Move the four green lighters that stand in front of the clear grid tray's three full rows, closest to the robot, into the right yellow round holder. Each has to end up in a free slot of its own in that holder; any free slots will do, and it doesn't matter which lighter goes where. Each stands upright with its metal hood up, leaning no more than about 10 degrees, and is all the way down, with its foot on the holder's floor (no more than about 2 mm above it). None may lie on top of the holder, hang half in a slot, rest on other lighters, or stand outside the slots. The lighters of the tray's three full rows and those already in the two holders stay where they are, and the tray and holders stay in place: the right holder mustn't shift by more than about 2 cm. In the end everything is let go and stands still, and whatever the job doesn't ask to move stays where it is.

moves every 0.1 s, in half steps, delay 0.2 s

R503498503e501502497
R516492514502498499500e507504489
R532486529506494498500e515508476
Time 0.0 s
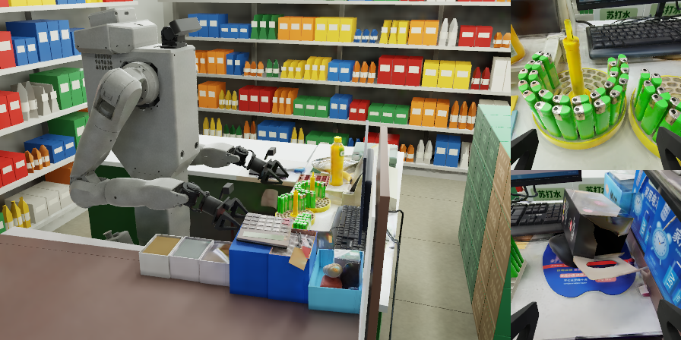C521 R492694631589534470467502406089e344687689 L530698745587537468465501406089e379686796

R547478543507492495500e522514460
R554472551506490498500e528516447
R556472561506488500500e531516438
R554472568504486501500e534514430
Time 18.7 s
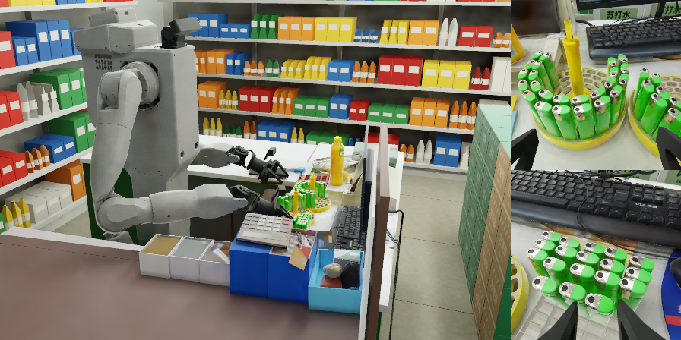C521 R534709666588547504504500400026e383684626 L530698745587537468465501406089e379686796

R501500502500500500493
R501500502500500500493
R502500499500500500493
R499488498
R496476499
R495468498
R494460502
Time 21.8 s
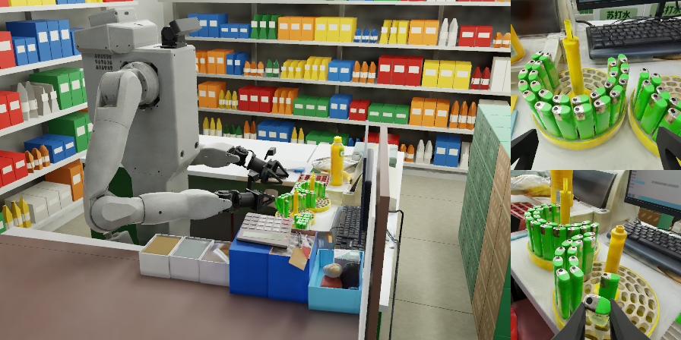C521 R516702702587516547548489413018e377680620 L530698745587537468465501406089e379686796

R499504503501500502504
hold
R498502501500500500490
hold
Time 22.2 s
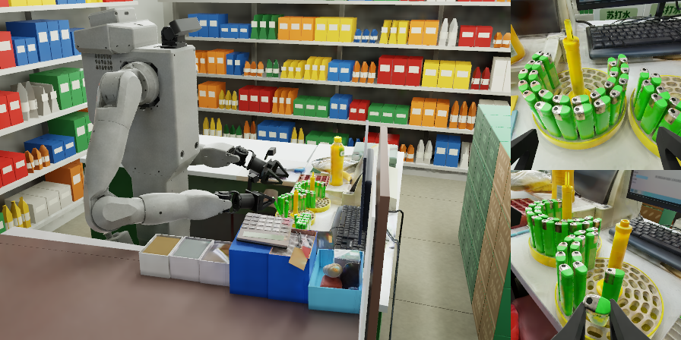C521 R516703703587517547549489413018e377681621 L530698745587537468465501406089e379686796

R496508501498500501504
R494512500
R493514498498500501490
R495514498
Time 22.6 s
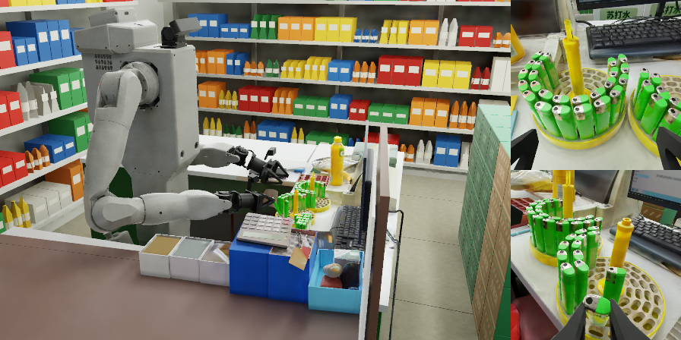C521 R516704703587517547549489413018e377681621 L530698745587537468465501406089e379686796

R491512499498500501504
R487508498
R485508499499500503490
R494506500498498511490
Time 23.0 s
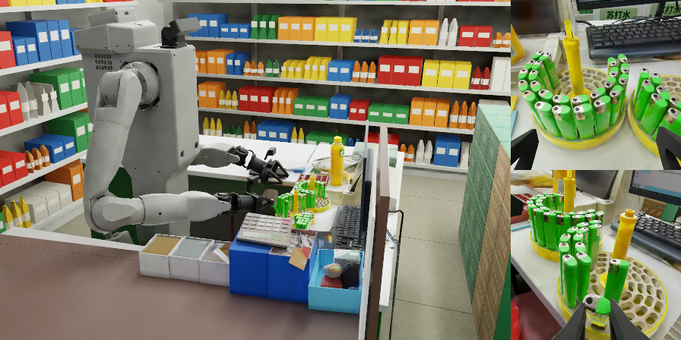C521 R515706703587518546549489413018e376681621 L530698745587537468465501406089e379686796

R504506501495498521504
R510500503494498524500
R510496503495500517490
R513498502497500514490
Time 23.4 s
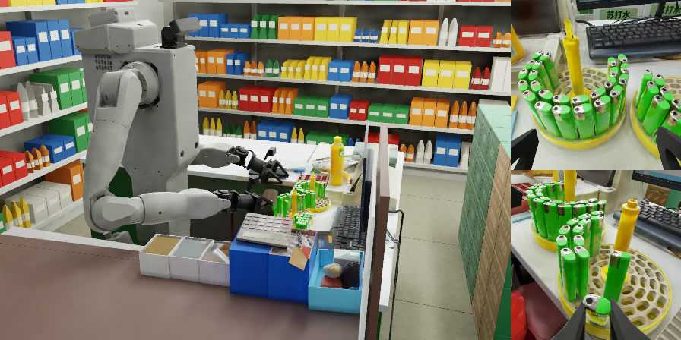C521 R515707703584529546550492414018e377680620 L530698745587537468465501406089e379686796

R514500503497500516504
R515500501496500518500
R515500501496500518490
R516502503494500519490
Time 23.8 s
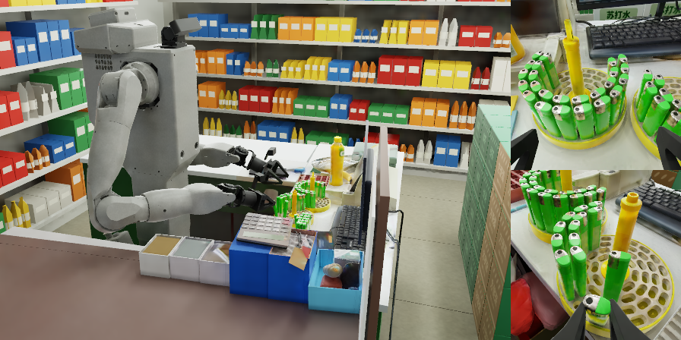C521 R517707704580540545551496414018e382681621 L530698745587537468465501406089e379686796

R516502503495500521504
R516502503497500520500
R511502500498500511490
R511504500498500511490
